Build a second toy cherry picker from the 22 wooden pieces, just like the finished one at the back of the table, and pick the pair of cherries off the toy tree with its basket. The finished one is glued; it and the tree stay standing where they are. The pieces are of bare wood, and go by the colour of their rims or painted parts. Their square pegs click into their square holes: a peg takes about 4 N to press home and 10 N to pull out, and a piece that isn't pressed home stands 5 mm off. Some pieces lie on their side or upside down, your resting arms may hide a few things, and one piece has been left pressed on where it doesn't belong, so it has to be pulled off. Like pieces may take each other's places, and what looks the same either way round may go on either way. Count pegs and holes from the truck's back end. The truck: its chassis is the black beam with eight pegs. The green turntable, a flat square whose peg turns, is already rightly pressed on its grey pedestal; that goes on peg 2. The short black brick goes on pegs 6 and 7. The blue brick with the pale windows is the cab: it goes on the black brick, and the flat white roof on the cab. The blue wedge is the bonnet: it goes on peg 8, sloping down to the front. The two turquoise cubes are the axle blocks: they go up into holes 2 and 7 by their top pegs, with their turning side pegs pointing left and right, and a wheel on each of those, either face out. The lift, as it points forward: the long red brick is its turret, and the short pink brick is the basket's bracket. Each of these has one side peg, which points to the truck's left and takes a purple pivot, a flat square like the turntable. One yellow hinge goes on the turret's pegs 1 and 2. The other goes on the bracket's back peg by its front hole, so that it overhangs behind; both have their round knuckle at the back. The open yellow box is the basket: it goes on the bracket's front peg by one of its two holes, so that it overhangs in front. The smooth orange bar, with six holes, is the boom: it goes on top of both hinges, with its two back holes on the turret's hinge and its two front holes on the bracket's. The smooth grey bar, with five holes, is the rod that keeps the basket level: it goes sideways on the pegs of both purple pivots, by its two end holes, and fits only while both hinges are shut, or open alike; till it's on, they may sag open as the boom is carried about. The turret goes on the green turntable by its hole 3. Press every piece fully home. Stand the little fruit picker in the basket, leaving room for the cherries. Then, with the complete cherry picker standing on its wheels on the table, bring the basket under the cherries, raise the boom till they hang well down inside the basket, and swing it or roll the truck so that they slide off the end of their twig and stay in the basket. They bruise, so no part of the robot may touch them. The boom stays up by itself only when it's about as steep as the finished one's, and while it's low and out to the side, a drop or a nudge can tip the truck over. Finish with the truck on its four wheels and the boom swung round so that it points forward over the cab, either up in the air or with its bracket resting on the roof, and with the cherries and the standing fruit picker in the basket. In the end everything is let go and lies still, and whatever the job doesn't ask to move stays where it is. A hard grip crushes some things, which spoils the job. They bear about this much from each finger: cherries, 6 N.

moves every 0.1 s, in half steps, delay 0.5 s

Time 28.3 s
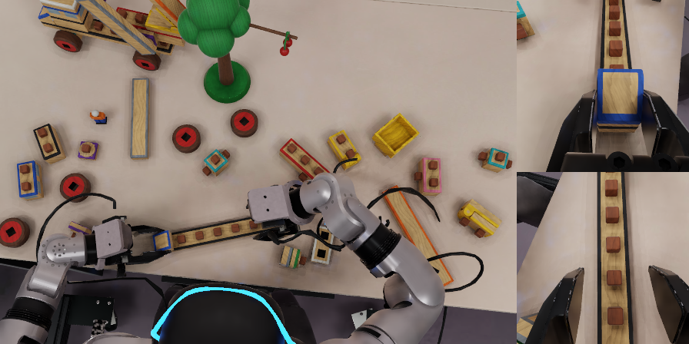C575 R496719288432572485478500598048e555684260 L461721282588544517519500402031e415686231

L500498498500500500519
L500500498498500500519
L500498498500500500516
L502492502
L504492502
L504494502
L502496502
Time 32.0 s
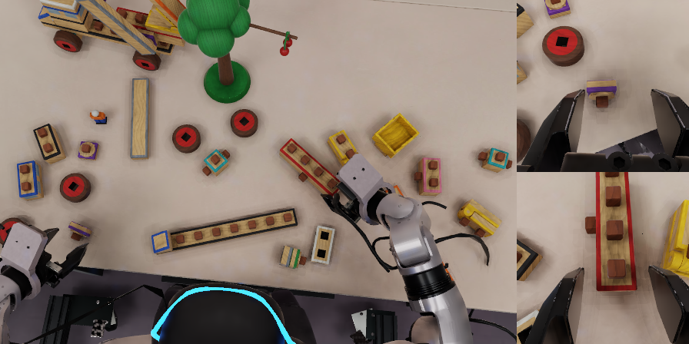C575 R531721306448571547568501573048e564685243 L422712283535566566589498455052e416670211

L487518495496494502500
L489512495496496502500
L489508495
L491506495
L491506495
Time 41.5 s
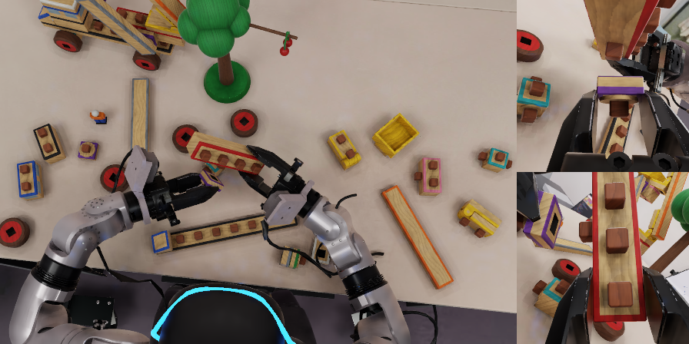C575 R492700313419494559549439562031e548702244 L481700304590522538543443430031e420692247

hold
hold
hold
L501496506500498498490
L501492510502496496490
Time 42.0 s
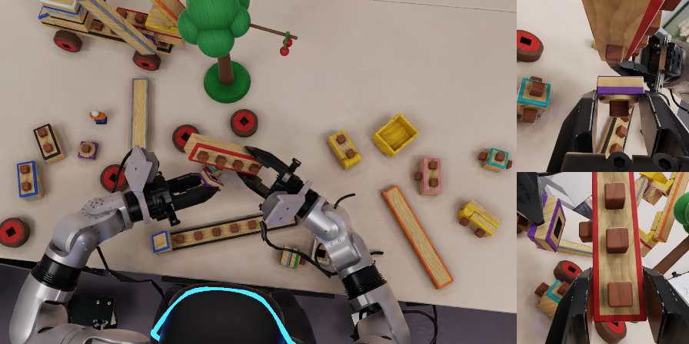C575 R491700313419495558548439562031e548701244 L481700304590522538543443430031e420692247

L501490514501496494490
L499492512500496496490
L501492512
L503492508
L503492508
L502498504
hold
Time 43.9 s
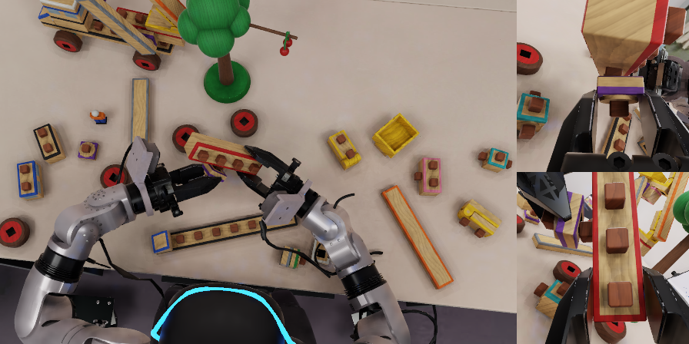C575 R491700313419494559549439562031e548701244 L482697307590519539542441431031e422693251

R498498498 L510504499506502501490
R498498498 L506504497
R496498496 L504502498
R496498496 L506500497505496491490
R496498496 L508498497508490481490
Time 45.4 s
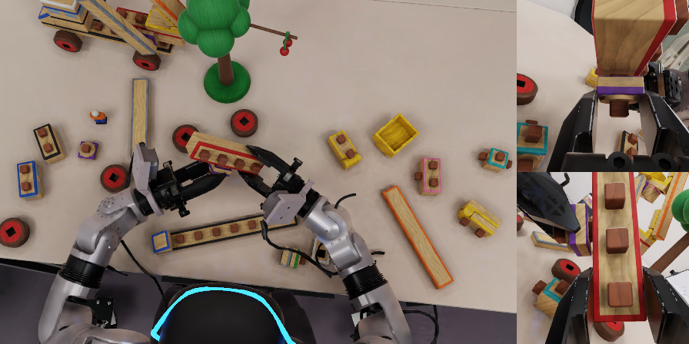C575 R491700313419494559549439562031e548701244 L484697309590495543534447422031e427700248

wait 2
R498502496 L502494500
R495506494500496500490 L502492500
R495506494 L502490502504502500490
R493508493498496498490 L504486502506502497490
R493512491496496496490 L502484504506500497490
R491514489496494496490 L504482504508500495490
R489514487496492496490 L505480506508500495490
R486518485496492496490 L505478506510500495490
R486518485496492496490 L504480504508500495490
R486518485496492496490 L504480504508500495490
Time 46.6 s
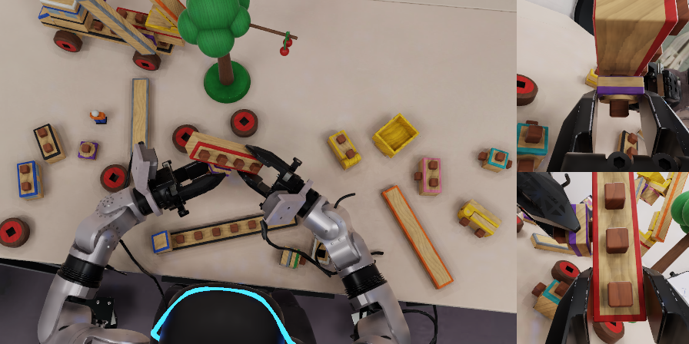C575 R491699313419494559549438561031e548701245 L484697309590496542534448422031e427700248

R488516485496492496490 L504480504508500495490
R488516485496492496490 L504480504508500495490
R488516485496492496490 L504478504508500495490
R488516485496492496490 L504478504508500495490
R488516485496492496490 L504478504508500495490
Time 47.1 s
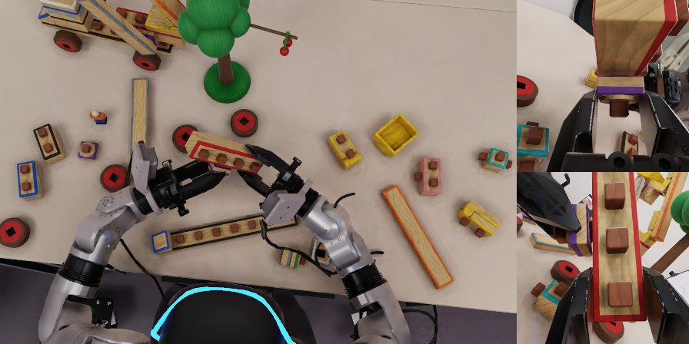C575 R491699314419494559550438561031e548701245 L484697309591495542534448422031e427700248

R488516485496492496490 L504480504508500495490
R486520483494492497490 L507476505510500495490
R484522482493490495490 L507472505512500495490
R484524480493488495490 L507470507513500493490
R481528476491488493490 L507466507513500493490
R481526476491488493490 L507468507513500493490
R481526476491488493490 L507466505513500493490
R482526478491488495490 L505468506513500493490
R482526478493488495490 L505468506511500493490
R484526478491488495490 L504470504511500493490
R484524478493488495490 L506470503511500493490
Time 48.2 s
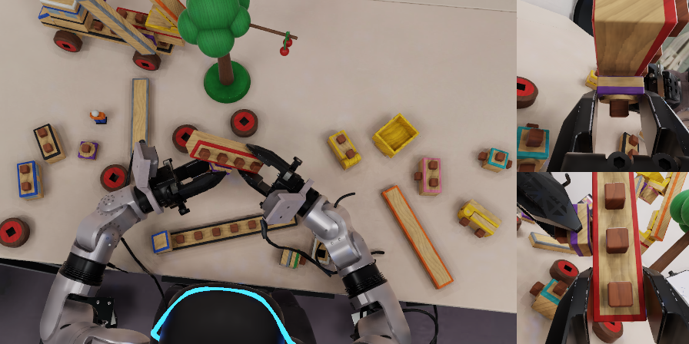C575 R491699314420494559550438561031e548701245 L484697310591495542533448421031e427700248

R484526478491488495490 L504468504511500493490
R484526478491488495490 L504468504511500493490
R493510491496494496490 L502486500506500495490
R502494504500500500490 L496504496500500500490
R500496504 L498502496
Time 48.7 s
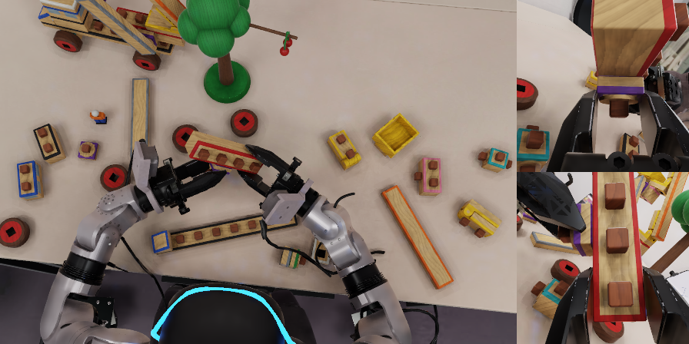C575 R491700314419494559549438561031e548701245 L484697310591495542533448421031e427700248

hold
L502500498500500500519
L502500498500500500519
L502500498500500500516
R513500513500508500490
R513500511500508500490
R509500507
R507502505
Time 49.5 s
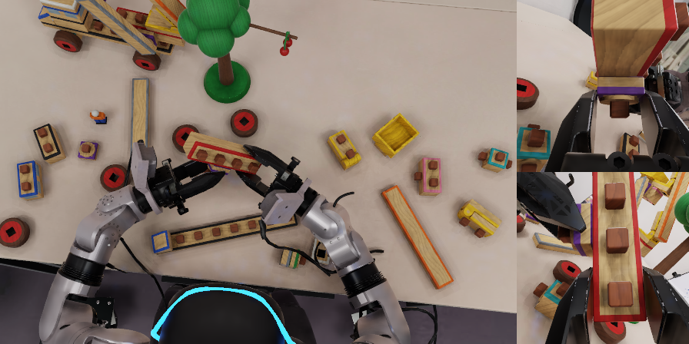C575 R489699312416495555546438564031e548701245 L483697310590494543534449421046e427700248

R502500502 L490496501
L482490500
L462474502
L448462503
L436452502
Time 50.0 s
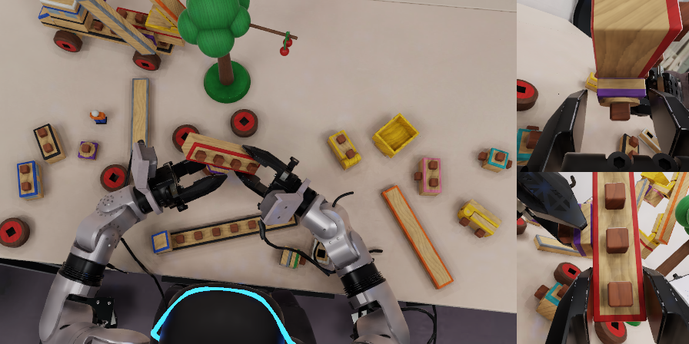C575 R490699313418494557548438562031e547701245 L484697309590494542533449421048e426699248

L432448503
L442474508497488508505
L455502513492478517505
L465522512488472525500
L467524513489470529500
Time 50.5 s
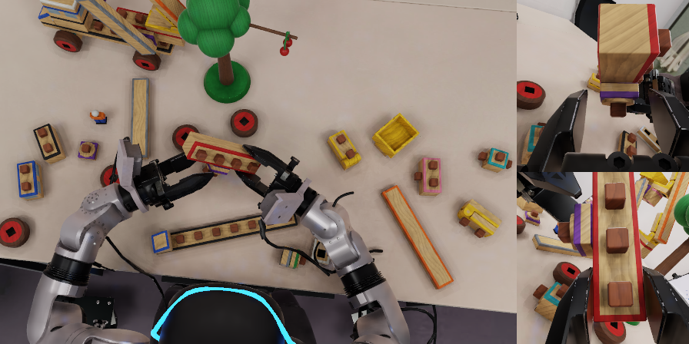C575 R490699313418494558548438562031e547701245 L476692309591495542533449421048e423696247

L467526513489470529500
L465524514489470529500
L465526514489468529500
L465526514489468531500
L465528512489470529500
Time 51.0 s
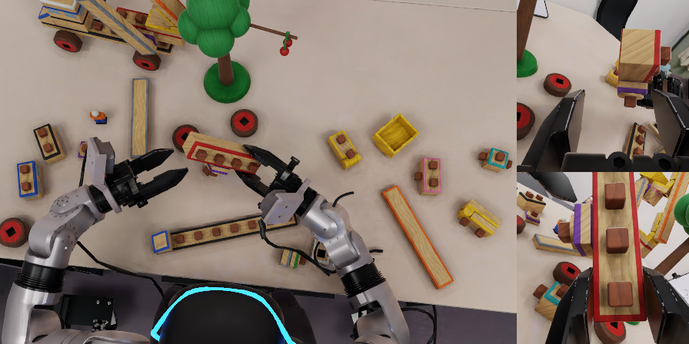C575 R490699313418494558548438562031e547701245 L467693311584510554551449431052e418690244

L463528512487470531500
L461530512487468529500
L463530512487468531500
L463530512487468531500
L465532510487470531500
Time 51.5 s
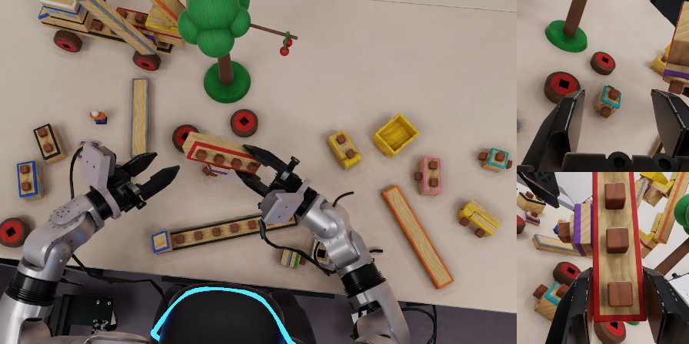C575 R490699313418494558548438562031e547701245 L461700313566533568575457449052e416688241

L463534510485470530500
L463534510485470532500
L463536508485470532500
L462538506485470532500
L472528505490478521500
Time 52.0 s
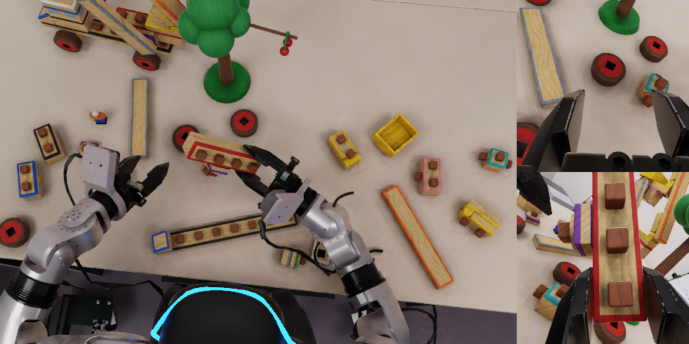C575 R490699313418494558548438562031e547701245 L454706315539553575592472472052e416687242

L477524508493484515500e514518515
L479522514495488511500
L482520518497490510500
L478518516497490512500
L481516512497492510500
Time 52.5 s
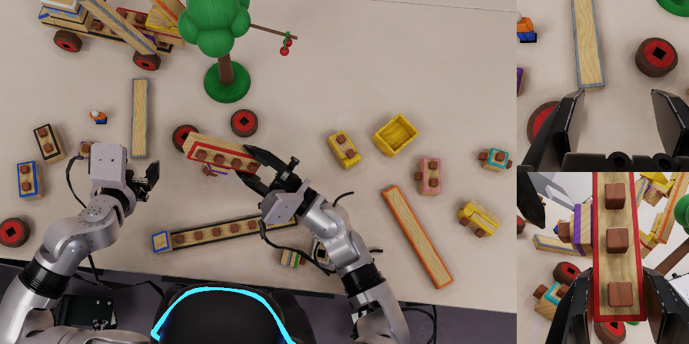C575 R490699313418494558548438562031e547701245 L448713316512565575599491492052e417688247

L483514514499492508500
L483512514499492508500
L483512514499492508500
L485506512501494506500
L489504507501496506500
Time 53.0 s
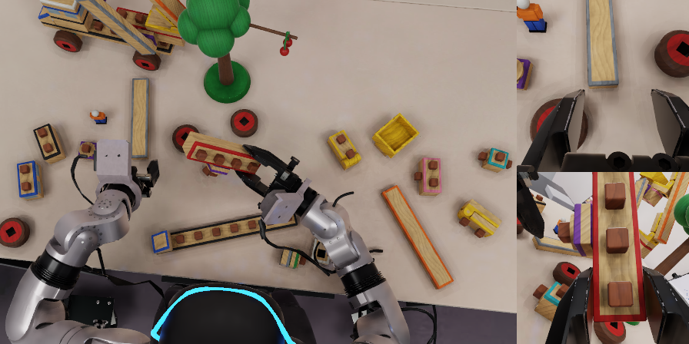C575 R490699313418494558548438562031e547701245 L447717318505568573600495497052e420690250

L490498505
L492498505
L490496505
L493496507
L492496505
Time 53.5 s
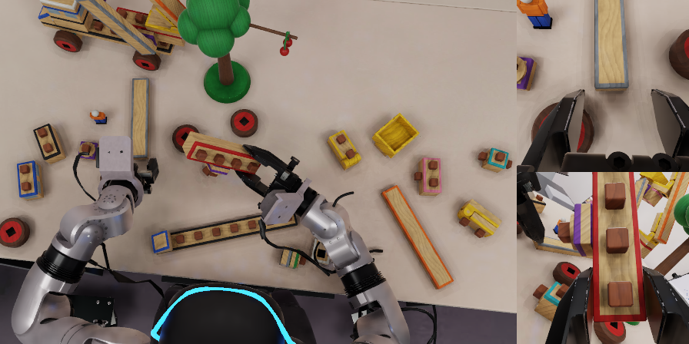C575 R490699313418494558548438562031e547701245 L445720320501570572600498500052e421691251

L494496505
hold
hold
hold
hold
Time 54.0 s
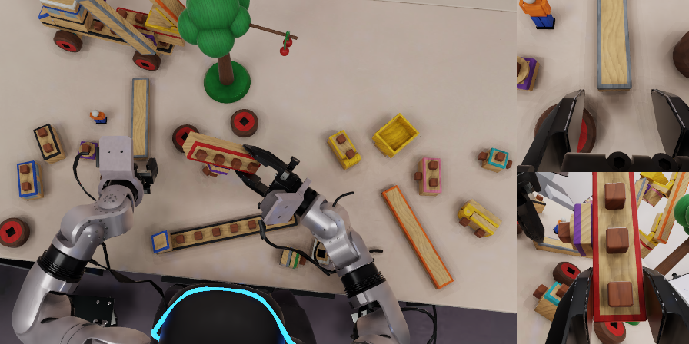C575 R490699313418494558548438562031e547701245 L445720320499569572600500501052e421691251

hold
L499506508502498500500
L500512518504498500500
L502518522
L502520518
L502518516
L503516512500500498500
L505514510
L505514510
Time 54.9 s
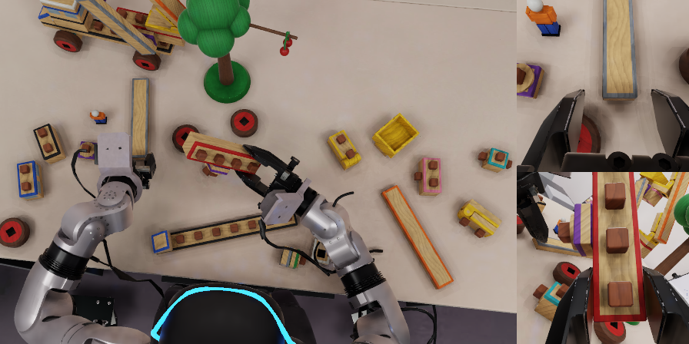C575 R490699313418494558548438562031e547701245 L444721323498568573600500503052e422692252

L505512510
L505512508
L505510506
L504506504500502500460
L506504501500502500460
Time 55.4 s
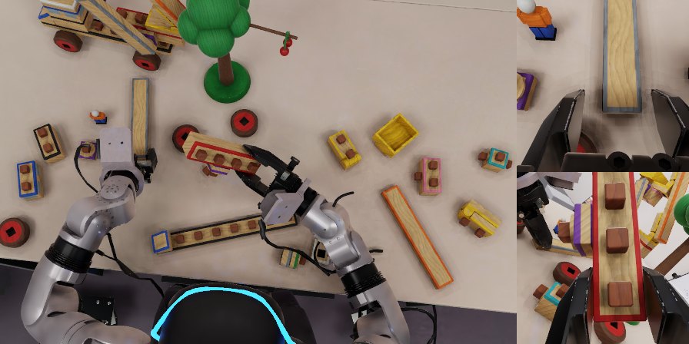C575 R490699313418494558548438562031e547701245 L444723326498568574600500503052e423693254

L506502499500502500460
L506502499500500500469
L506502499500500500469
L506502499500502498469
L504502500
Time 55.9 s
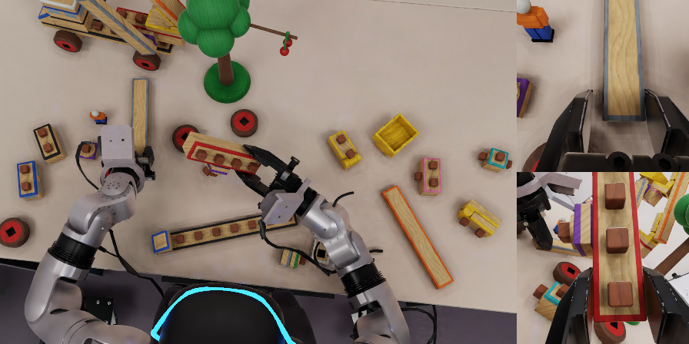C575 R490699313418494558548438562031e547701245 L443725327498568573600500503031e424693255

hold
hold
hold
R506494499493504513490 L505474485505504493490
R510488501486508523490 L509446473513510487490
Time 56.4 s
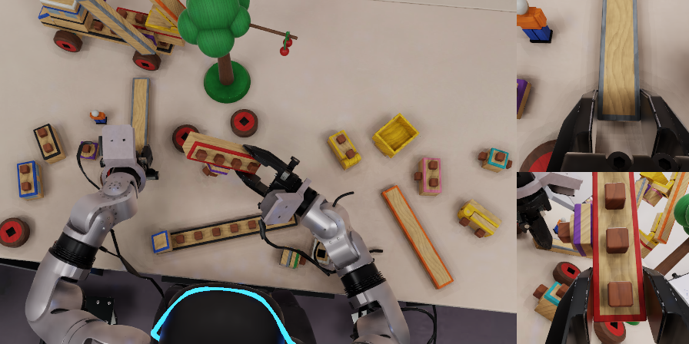C575 R490699313418494558548438562031e547701245 L444725327498568574600499503031e424693255

R510486503486508525490 L510442475515510484490
R511480505487510529490 L516446474522512478490
R513482505483512534490 L519458466525516471490
R514482503478514540490 L520458456529520469490
R516482502478514540490 L520450462535520470490
R516486500476512541490 L522448462537520470490
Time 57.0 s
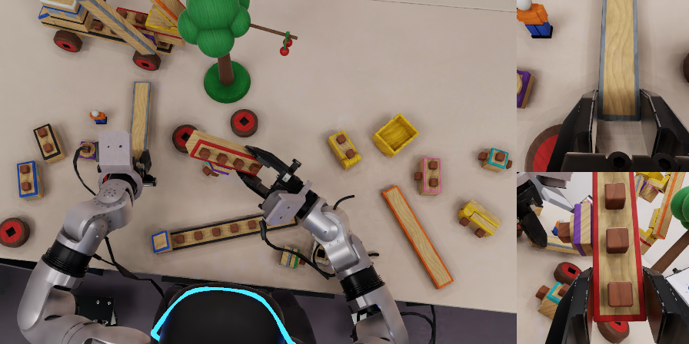C575 R491699313421491561555446563031e547703243 L445720323504565576600496499031e421692249

R516490500476512539490 L522448462537520468490
R516494500474510539490 L526446463535520468490
R516494498474510539490 L530446463533520469490
R514496497474510539490 L534446462531520469490
R512496495472508537490 L536448460531518469490
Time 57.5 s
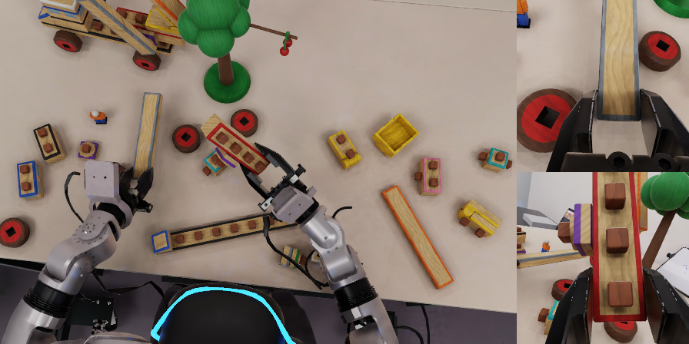C575 R495696314432482571572471563031e544705239 L449716312528550582595475483031e418691235

R509498493472508537490 L540448462529518469490
R507498491472506537490 L542448460529518469490
R505502487472506537490 L555448466525518467490
R503504488471504535490 L562446474525516467490
R499504490480500524490 L549460483516512476490
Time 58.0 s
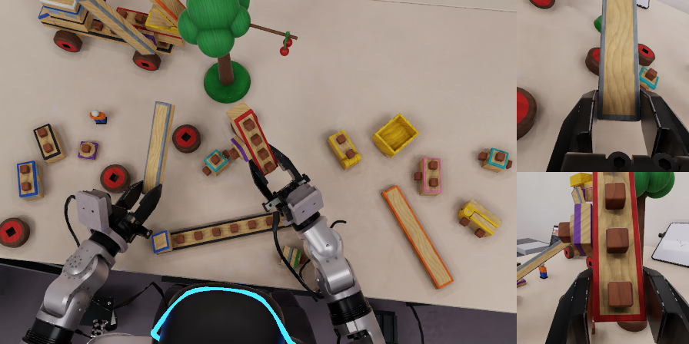C575 R499695314444480581582505558031e541707234 L456707303549522585583458463031e421693223

R495508490482498522490 L549460491512510479490
R493514487480500522490 L556454496512508477490
R494516484478500524490 L562448500512506475490
R492516485480500524490 L559450510508502479490
R491518487480498524490 L555450523503498486490
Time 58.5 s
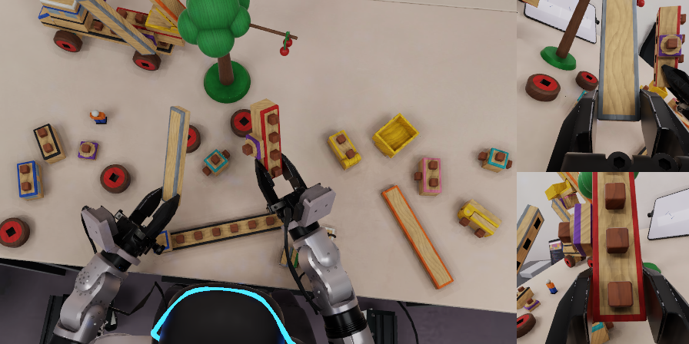C575 R502696313454485588580535548031e539708229 L466696298559493580567449446031e426697219

R491520487480498524490 L551454527501496488490
R491512487486498520490 L538470518497496492490
R491504491493498511490 L536496515495498494490
R489500495499496506490 L535510513
R489498495 L534516515498500498490
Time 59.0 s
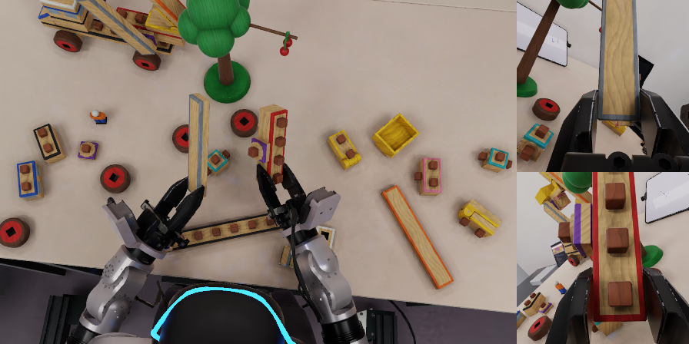C575 R503700311458492590575553540031e537708226 L477685302559477578558446440031e431703225

R489498495 L529516511
R489498495 L525512508498498498490
R492498497 L523508506
R494500497 L521506504
R496500498 L519506504
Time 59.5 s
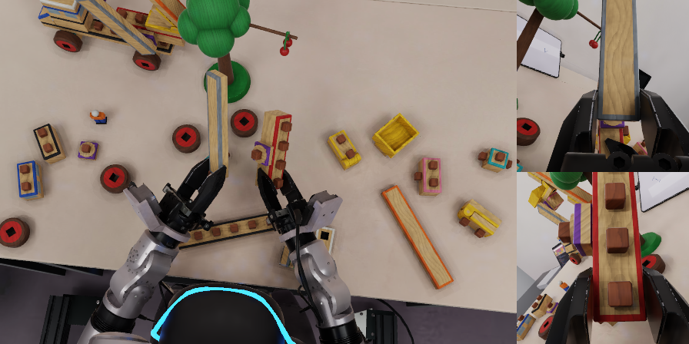C575 R503702310459494591572560536031e536708225 L485682306556475579558444441031e437708234

L519506504
L517504504
L514502501
L510500497
L507498493
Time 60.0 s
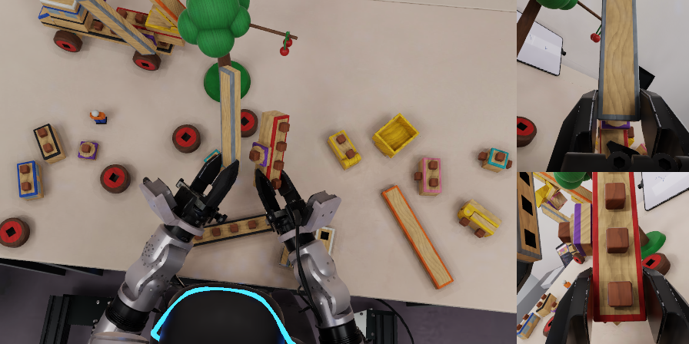C575 R502701310458493590570561537031e536708225 L488684309555476580559443442031e441710236

L505496493
L505496493
L504498496
L504500498
L502500498
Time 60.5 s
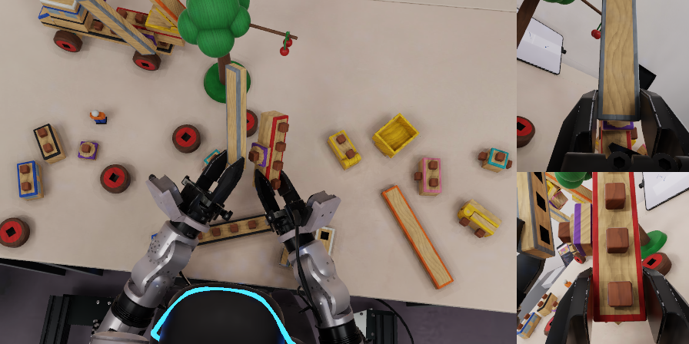C575 R502701310458493590570561538031e536708225 L490685310555476580559443442031e442710237

hold
hold
hold
hold
L502504500502498498490
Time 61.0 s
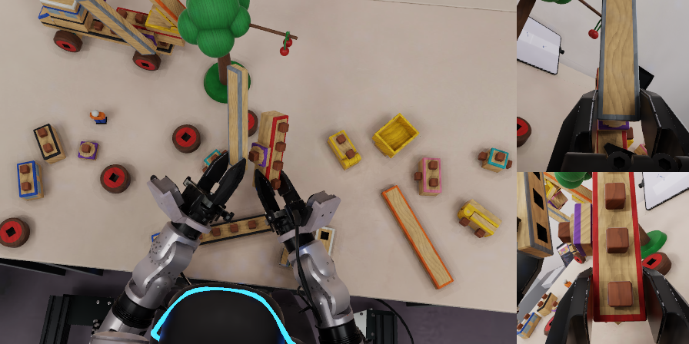C575 R502701310458493590570561537031e536708225 L490684309555475580558443442031e442710237

L506510501502496496490
L508514503504494496490
L508516501504496498490
L510516503
L512514503
L513512505
L508506503
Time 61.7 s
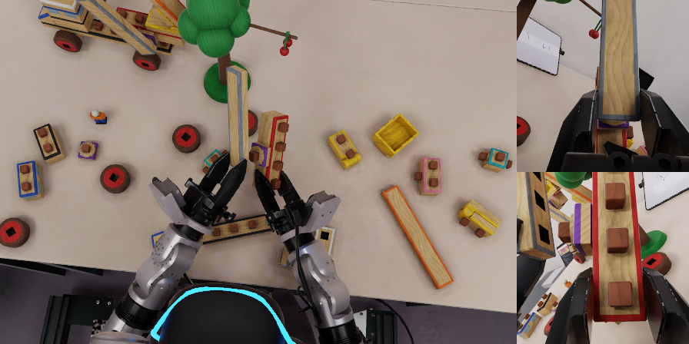C575 R502701310458493590570561537031e536708225 L491686309553474580558442443031e444711236

L504502502
hold
hold
L504500500
L506498499
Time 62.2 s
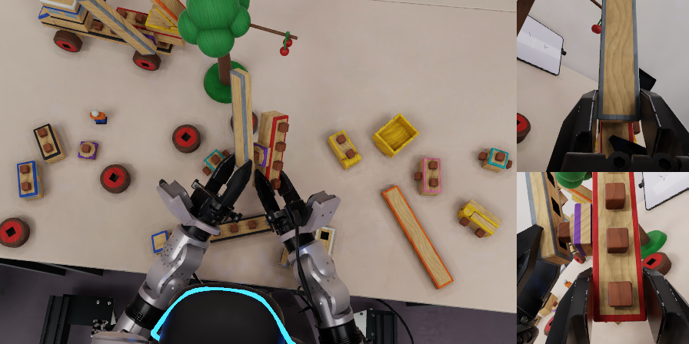C575 R502702310458493590570561537031e536708225 L493688310552473581559443443031e446711236

L508496497
L510496495
L511494493498498502490
L513492493498496504490
L510492497499488510490
L506496503500480516490
L505494508499484514490
L501494512499490510490
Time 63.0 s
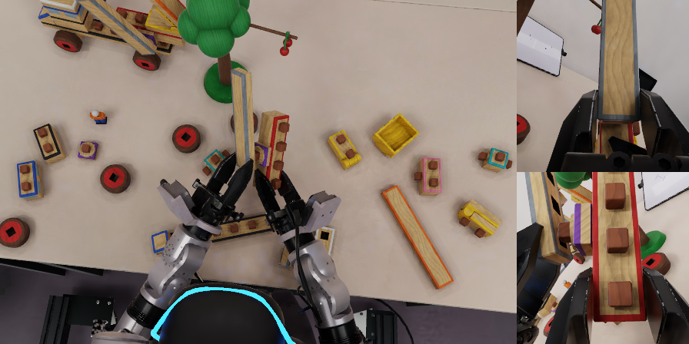C575 R502702310458493590570561537031e536708225 L493688310551473581560443443031e447712236

L501496508
R496500498 L498496504
R494500497 L496498504493504507490
R496500496 L499500506485510512490
R496500496 L501500508477516514490
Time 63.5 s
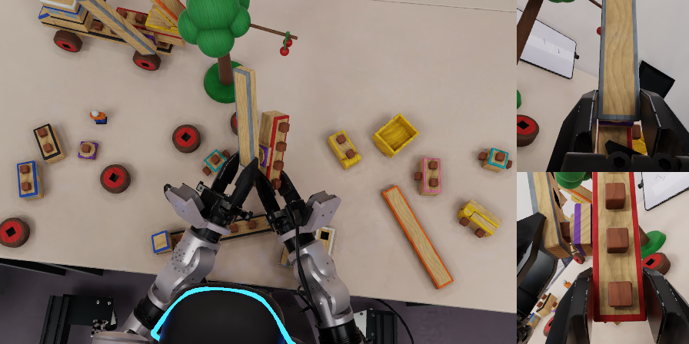C575 R502701310459493591570561537031e536708225 L495687310546478586569448450031e449712237

R496500498 L501504508475514515490
R496500496 L500506504483510510490
R496500496 L498506500490504503490
R496500498 L498504498
R496498498 L498504500
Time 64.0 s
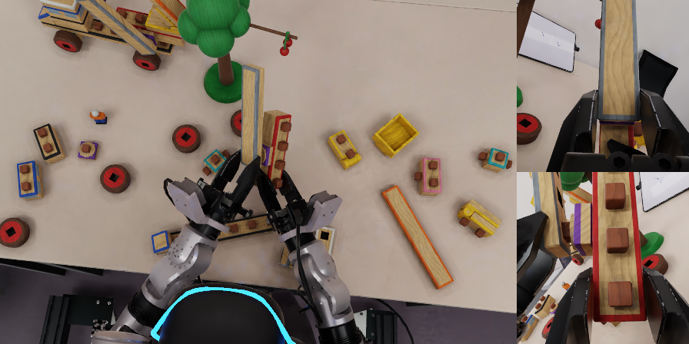C575 R502701310459493591571561536031e536708225 L496687311552487584570450449031e447711240

hold
hold
hold
hold
hold
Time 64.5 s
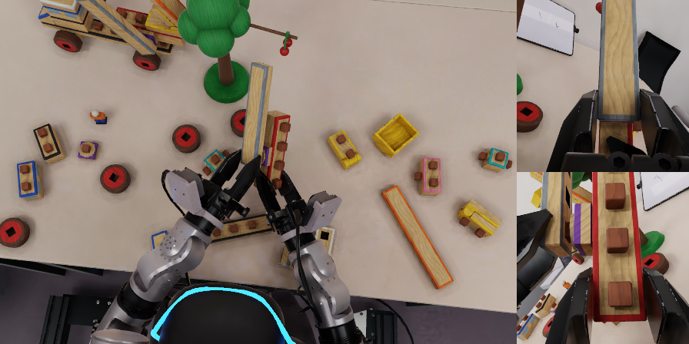C575 R502702310458494591570561537031e536708224 L496687311556495583570449450031e444710243

R498496498 L500506500
R496494498 L502508500498500502490
R494492499502498502490 L504508502
R492490499 L506510501496502504490
R492488499506496501490 L508512501
R492486499506496503490 L508512499
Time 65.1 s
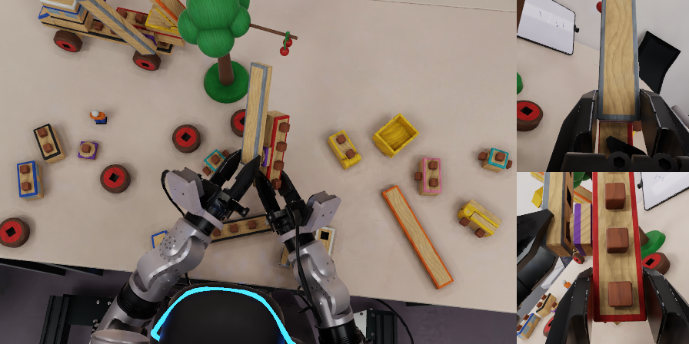C575 R502702310458494591570561537031e536708224 L496687311556495583570449450031e444710243

R488484497506494503490 L508514499496502504490
R485480495508494503490 L508516501494502505490
R483478496508492503490 L508518501494502505490
R481476494509492505490 L508520501494502505490
R479476494509490505490 L506518501494500505490
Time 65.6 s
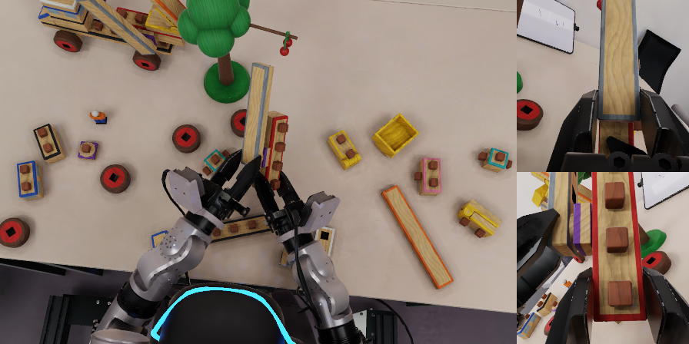C575 R501702310458494591570561536031e536708224 L496688312556496583570449450031e444710243

R479476494509490505490 L506518501494500505490
R479476494509490505490 L506516501495500507490
R479476494509490505490 L506516499495500507490
R479476494511490505490 L504516500495500507490
R479476494511490505490 L504516500494500505490
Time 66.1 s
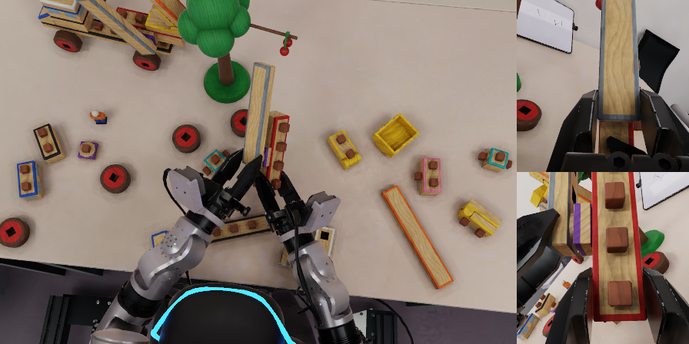C575 R502702310459494591571561536031e536708224 L496688312557495582569448449031e444710244

R479476494511490505490 L504516500496502504490
R479476494509490505490 L504516500496502504490
R479476494509490505490 L504516500494500505490
R479476494508490503490 L504516500494500505490
R479476492508490503490 L504516500494500505490
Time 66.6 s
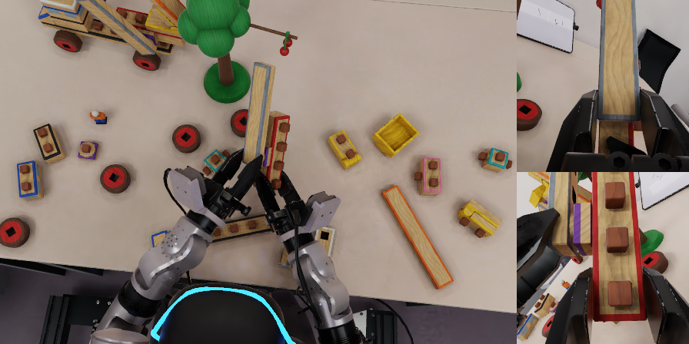C575 R502702310459494591571561536031e536708224 L496688312556496583570448450031e445710244

R479476494511490505490 L504516500494500505490
R479474494511490505490 L504516500496500504490
R479476494511490505490 L504516500496500504490
R492490497504494502490 L502506498498500502490
R504504502500500500490 L498498496500500502490
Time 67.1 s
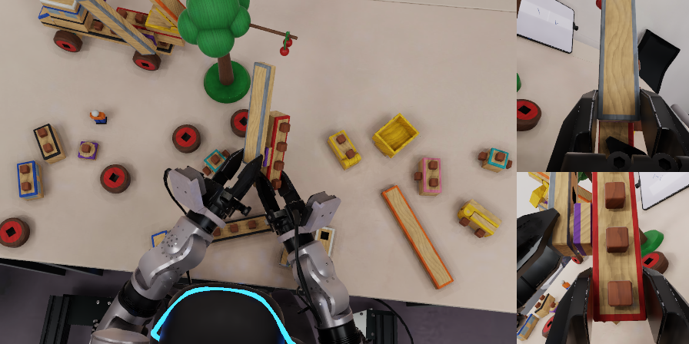C575 R502702310459495591571561535031e536708224 L496688312556496583569448450031e445710244

R502504502 L498498496
L502500496
R502500504500500500518 L504500496
R502498504500500500518 L504500496
R502498504500502500516 L504500496
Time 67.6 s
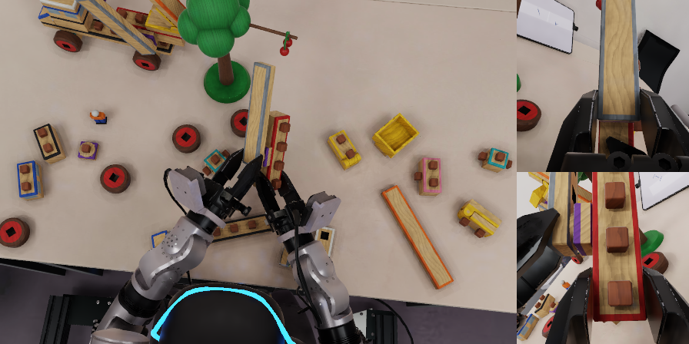C575 R502702310459494591571561536031e536708224 L496688312556496583570449450031e445710244

R509502505 L502494498
R508504503 L500492498
R508504503 L498494500
R506504501 L498494500
R512498495
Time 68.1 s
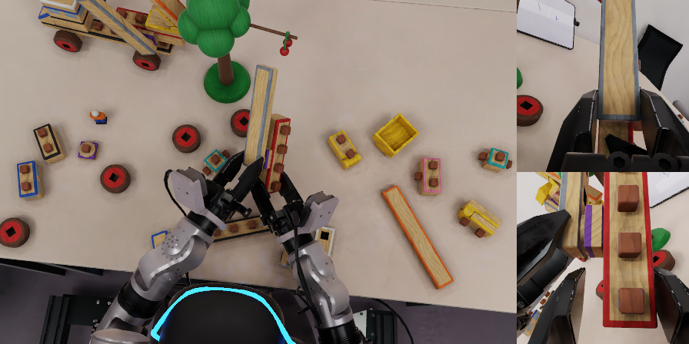C575 R501701309456493590569561539048e536708224 L497689311557498582570449450031e444710243

R517492490
R530478477
R543470470
R539470472
R528474479
